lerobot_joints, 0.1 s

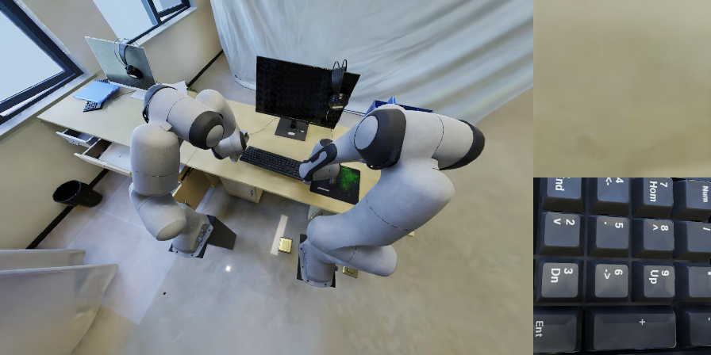R joints -13 20 19 -151 -16 170 -13, 412 -244 54, 1 6 -100, 98 -21 -1, 0. L joints -36 33 17 -131 -52 165 -5, 506 199 32, 10 -10 -99, 97 -20 12, 0. Camera -90 -80 867, 46 9 -88, 19 -98 0
{"right_j1.pos": -13.3, "right_j2.pos": 19.7, "right_j3.pos": 18.6, "right_j4.pos": -151.0, "right_j5.pos": -15.6, "right_j6.pos": 169.9, "right_j7.pos": -13.0, "right_grip.pos": 0, "left_j1.pos": -35.8, "left_j2.pos": 32.8, "left_j3.pos": 16.7, "left_j4.pos": -130.9, "left_j5.pos": -52.0, "left_j6.pos": 164.7, "left_j7.pos": -5.0, "left_grip.pos": 0}

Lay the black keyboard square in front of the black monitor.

{"right_j1.pos": -12.8, "right_j2.pos": 23.9, "right_j3.pos": 19.5, "right_j4.pos": -146.0, "right_j5.pos": -16.7, "right_j6.pos": 168.9, "right_j7.pos": -15.7, "right_grip.pos": 0, "left_j1.pos": -40.1, "left_j2.pos": 29.8, "left_j3.pos": 16.6, "left_j4.pos": -134.0, "left_j5.pos": -53.4, "left_j6.pos": 166.8, "left_j7.pos": -11.0, "left_grip.pos": 0}
